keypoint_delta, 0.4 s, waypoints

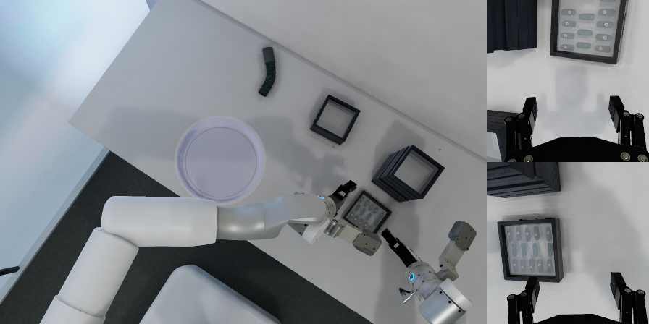R 366 1073 -51, 1 92 38, 75 24 -62, 72. L 238 1072 49, 48 86 17, -49 42 -76, 72. Camera 1158, 0 99 13, 100 0 0

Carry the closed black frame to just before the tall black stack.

R502502498500500503505500495 L499501503498502499500498507
